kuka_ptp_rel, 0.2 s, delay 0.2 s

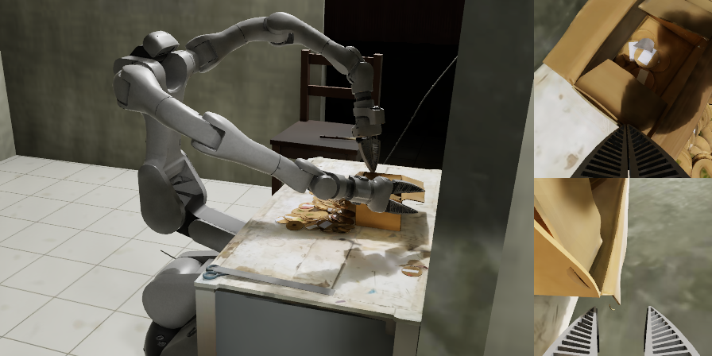R joints -10 -23 -108 -57 -1 3 -12, 812 60 114, 75 60 -28, 21 17 96, 59. L joints -37 41 151 -72 -84 31 -42, 633 311 113, 23 -26 -94, -75 -66 0, 0. Camera 959 -1667 796, -32 88 -34, 94 34 0

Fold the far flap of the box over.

R: PTP_REL {A1 -0.46, A2 1.95, A3 0.30, A4 3.18, A5 0.06, A6 1.20, A7 0.26}
R: GRIP(60.3)
